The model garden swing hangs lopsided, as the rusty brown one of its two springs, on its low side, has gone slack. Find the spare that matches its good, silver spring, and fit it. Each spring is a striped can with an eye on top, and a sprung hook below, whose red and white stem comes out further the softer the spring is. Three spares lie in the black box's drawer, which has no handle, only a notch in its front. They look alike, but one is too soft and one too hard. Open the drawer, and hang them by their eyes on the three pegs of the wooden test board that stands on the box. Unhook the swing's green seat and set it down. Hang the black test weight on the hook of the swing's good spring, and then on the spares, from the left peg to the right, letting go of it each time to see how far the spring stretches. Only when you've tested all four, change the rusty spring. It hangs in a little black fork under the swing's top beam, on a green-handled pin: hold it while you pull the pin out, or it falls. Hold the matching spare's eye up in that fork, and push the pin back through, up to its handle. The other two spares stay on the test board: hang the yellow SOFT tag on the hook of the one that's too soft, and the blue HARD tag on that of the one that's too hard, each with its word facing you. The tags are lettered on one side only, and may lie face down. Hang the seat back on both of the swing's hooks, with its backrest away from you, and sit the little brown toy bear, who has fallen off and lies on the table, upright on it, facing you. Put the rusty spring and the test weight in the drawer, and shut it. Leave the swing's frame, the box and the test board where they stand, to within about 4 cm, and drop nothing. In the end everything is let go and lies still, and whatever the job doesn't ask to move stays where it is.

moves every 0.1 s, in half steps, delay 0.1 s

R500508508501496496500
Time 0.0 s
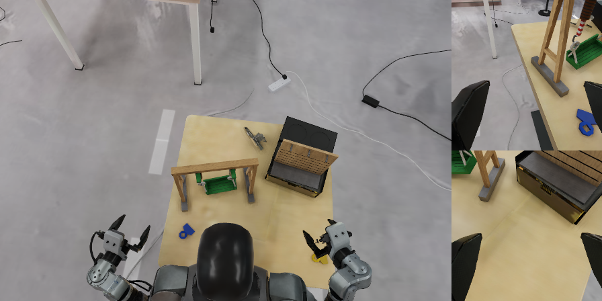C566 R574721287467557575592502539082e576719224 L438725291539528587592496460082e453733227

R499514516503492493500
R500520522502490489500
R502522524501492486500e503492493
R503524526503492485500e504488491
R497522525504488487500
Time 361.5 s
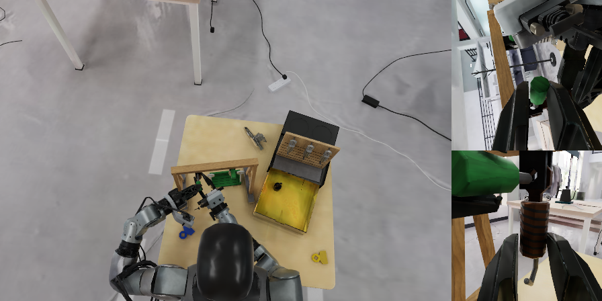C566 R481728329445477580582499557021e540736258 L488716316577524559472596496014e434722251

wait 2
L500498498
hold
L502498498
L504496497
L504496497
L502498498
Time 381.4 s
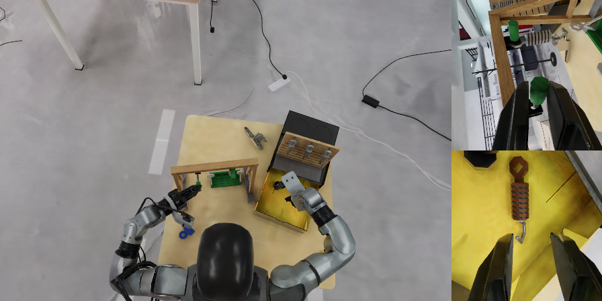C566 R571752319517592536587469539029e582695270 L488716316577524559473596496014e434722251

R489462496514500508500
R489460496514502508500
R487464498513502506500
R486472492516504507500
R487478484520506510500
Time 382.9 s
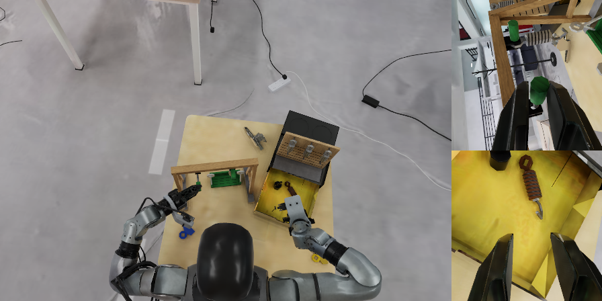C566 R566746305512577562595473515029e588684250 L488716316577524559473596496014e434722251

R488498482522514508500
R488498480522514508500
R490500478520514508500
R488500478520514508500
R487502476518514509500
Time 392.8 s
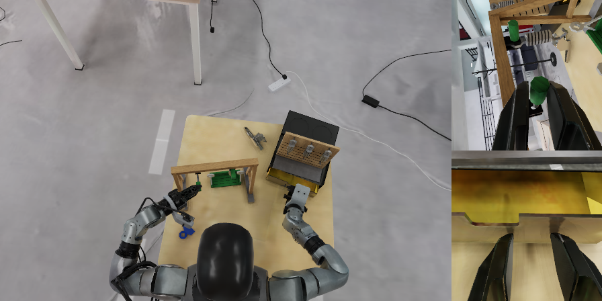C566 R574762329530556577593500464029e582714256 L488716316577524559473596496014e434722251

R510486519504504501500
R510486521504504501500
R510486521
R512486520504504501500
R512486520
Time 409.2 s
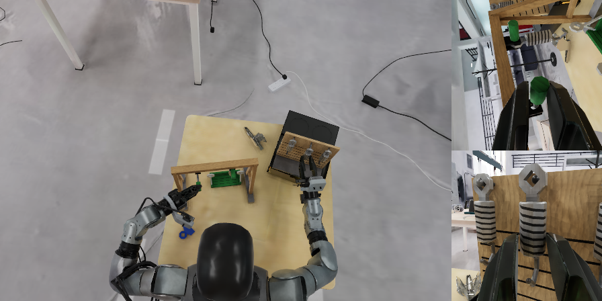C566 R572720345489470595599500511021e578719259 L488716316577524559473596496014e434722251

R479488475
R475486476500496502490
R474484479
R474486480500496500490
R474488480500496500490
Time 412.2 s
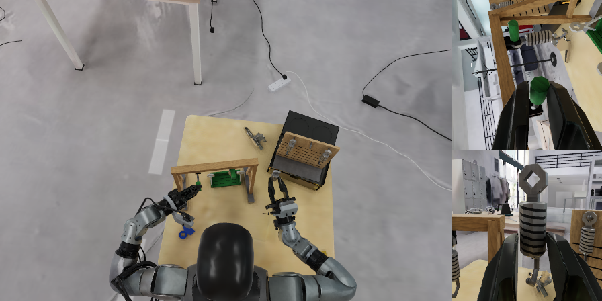C566 R541709322475469592596500527021e585712247 L488716316577524559473596496014e434722251

R465504486500494500490
R474502491
R474504493
R470508491498496502490
R464508491498494502490
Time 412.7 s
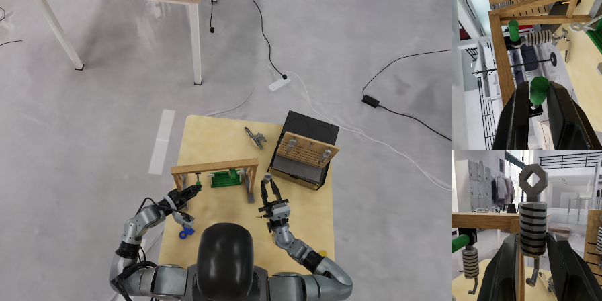C566 R535710320472469591596500529021e583715248 L488716316577524559473596496014e434722251

R464508491498494500490
R464508491500494500490
R463510489500494500490
R463510489500494500490
R470508491
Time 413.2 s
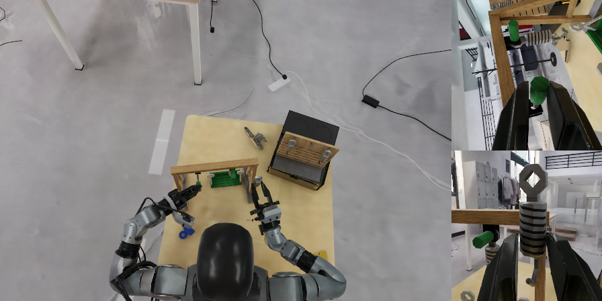C566 R528711318468469590594500533021e581719249 L488716316577524559473596496014e434722251

R470508491498494500490
R468508492498494500490
R464508491498494502490
R462508491500494502490
R462510491500494500490
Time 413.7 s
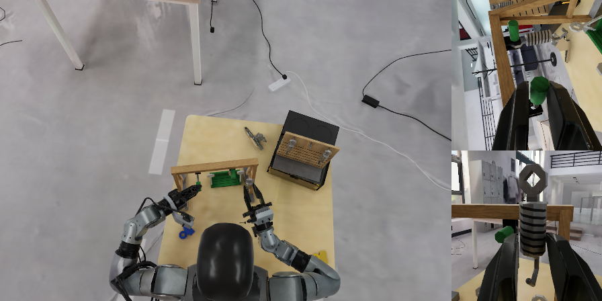C566 R521712317465469589593500536021e578722251 L488716316577524559473596496014e434722251

R464512491500494500490
R464514491498494500490
R470510491
R471512495498496500490
R469514496500494500490
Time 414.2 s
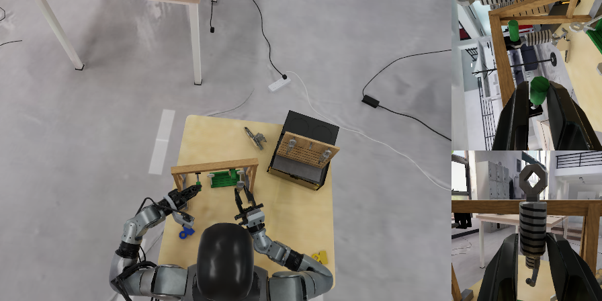C566 R515714316462469587592501540021e574725252 L488716316577524559473596496014e434722251

R465518496500494500490
R465518496500494500490
R462516495498492500490
R462516495498492500490
R462516495498492500490e471520497
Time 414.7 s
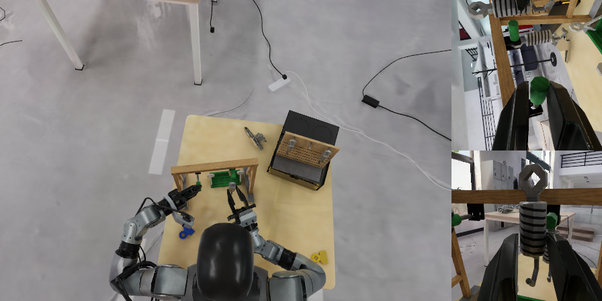C566 R509718316460469586591500542021e570728254 L488716316577524559473596496014e434722251

R473512495e477516496
R477514498
R476516502500496502490
R468520502500494502490
R466520502500492502490
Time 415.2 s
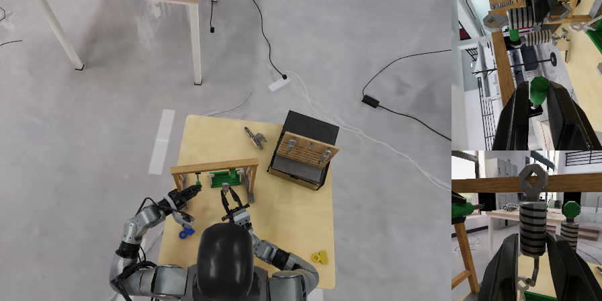C566 R504721316457470585589500545021e565731254 L488716316577524559473596496014e434722251

R465520500500494502490
R467520500500494502490
R465520500500492502490
R471516499500494502490
R471516499498494502490
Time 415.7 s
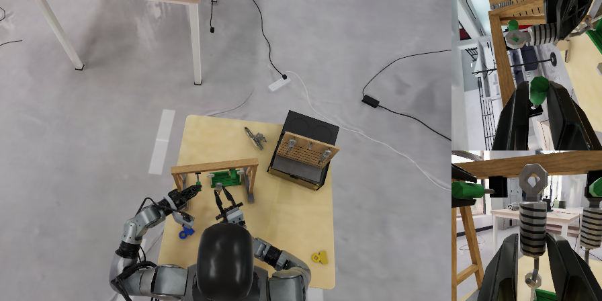C566 R498726318455470584588500547021e560733256 L488716316577524559473596496014e434722251

R470518502498494502490
R468520504500492502490
R468522504500492502490
R468522504500492502490
R466520502498494502490
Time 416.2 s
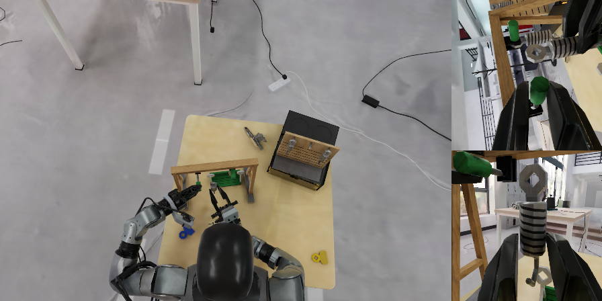C566 R494731320453470583587500550021e555734258 L488716316577524559473596496014e434722251

R466522502498494502490
R473514499498494502490
R474510503500494502490
R472506505500494502490
R471508508498494502490
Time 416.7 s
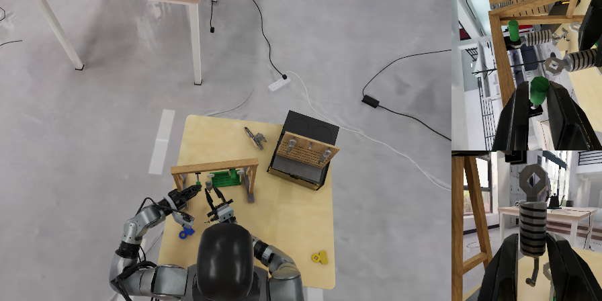C566 R490735322451470581586499552021e550735260 L488716316577524559473596496014e434722251

R473508507
R475508509497496505490
R477506506499496504490
R482504503
R482498503
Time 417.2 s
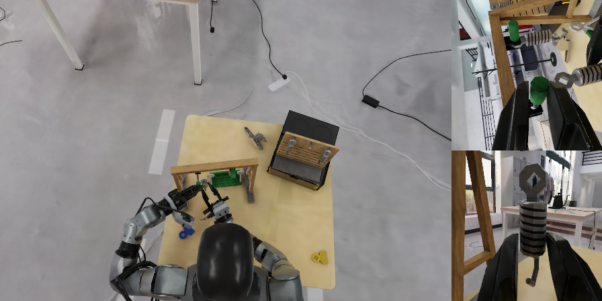C566 R487737324449470581585499553021e545734263 L488716316577524559473596496014e434722251

R482492503
R480488504
R480490504
R480492504
R482492503
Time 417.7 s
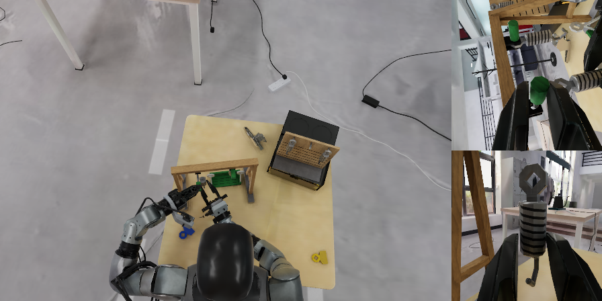C566 R485736326449469580585499553021e543734264 L488716316577524559473596496014e434722251

R482492503
R482492501
R482494499
R482488501
R479482506
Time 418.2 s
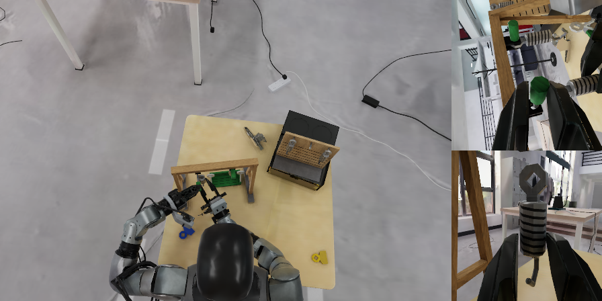C566 R485735328449469581585499553021e542733265 L488716316577524559473596496014e434722251

R480480504
R486484499
R485488495499496504490
R487492494
R487494494
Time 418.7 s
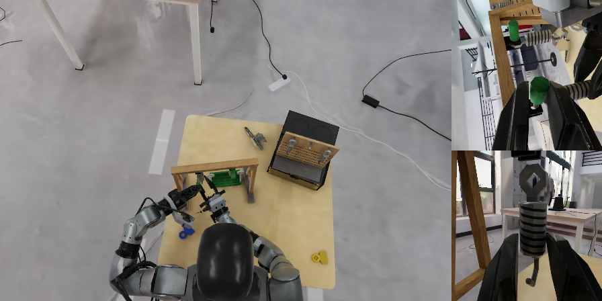C566 R484733329449469580585499553021e542733266 L488716316577524559473596496014e434722251

R487494494
R487494494
R487494494
R487494494
R487494494
R487494494
R487494494
R489496494
R491498496
R495498497
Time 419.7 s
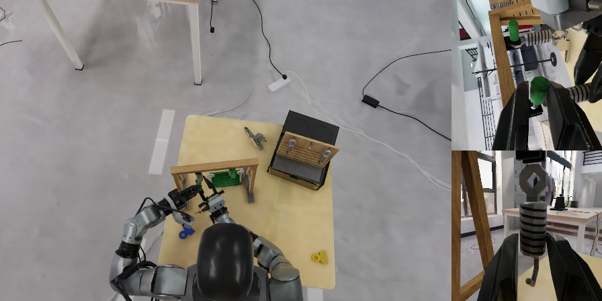C566 R483733328449469580584500554021e542733266 L488716316577524559473596496014e434722251

R496498499
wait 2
R498500498
R497498496
R497498496
R499496496
R502498498
R502496498
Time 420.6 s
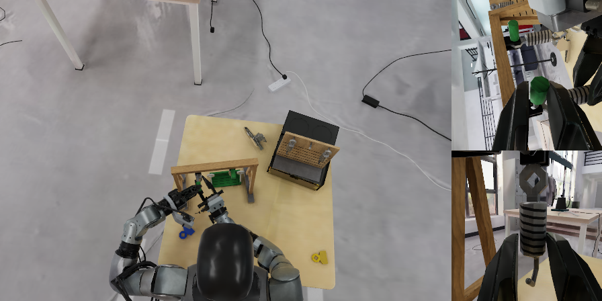C566 R482732328448469580584500554021e542733266 L488716316577524559473596496014e434722251

R500496498
R500496500
R500496500
R500494502
R498494502
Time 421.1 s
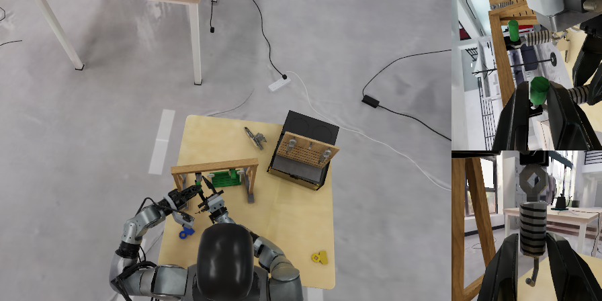C566 R482732328448470580584500554021e543733266 L488716316577524559473596496014e434722251

R499494504
R501494504
R500492502
R500490500
R500490498
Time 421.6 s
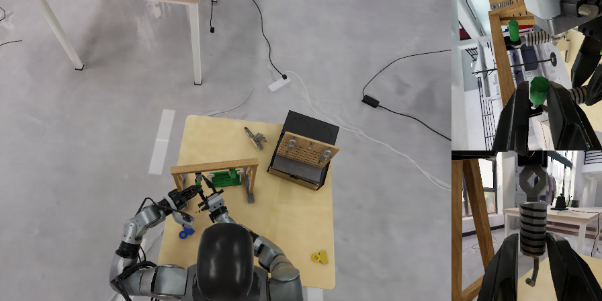C566 R482731329448470580584500554021e543732267 L488716316577524559473596496014e434722251

R500492498
R500492498
R500496498
hold
hold
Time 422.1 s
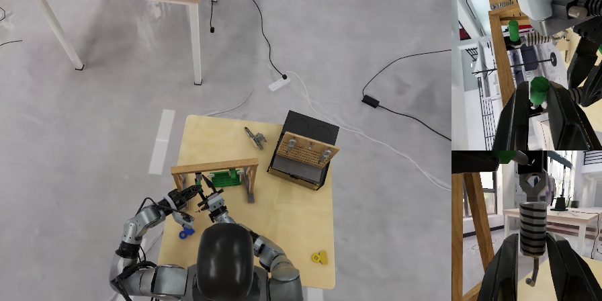C566 R482730329449470580584500554021e543732267 L488716316577524559473596496014e434722251

hold
R500496498
R500494498
R500490498
R498488500
R498486498
R498486498
